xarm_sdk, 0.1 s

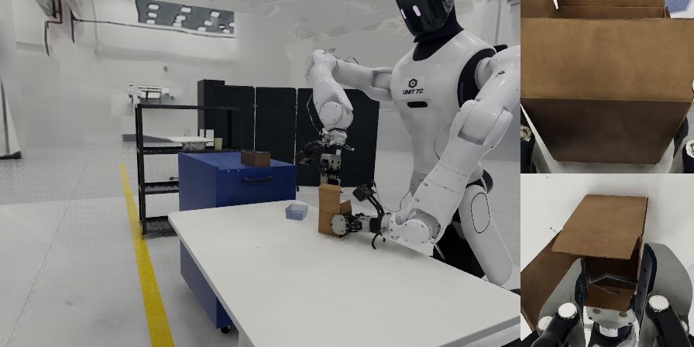R 406 -95 146, 16 5 -99, -93 -31 -17, 34. L 407 -24 48, 36 -93 -10, -93 -36 0, 93. Camera 1152 790 377, -48 -86 -16, -88 48 1
right.set_servo_cartesian([405.8, -94.5, 146.4, -170.2, -0.1, -71.5])
right.set_gripper_position(250)
left.set_servo_cartesian([407.0, -24.0, 47.8, -179.1, -84.3, -69.8])
left.set_gripper_position(680)

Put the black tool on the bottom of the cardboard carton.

right.set_servo_cartesian([403.6, -78.3, 146.4, -170.1, -0.2, -71.6])
right.set_gripper_position(200)
left.set_servo_cartesian([407.2, -23.9, 47.8, -178.6, -84.3, -70.2])
left.set_gripper_position(568)
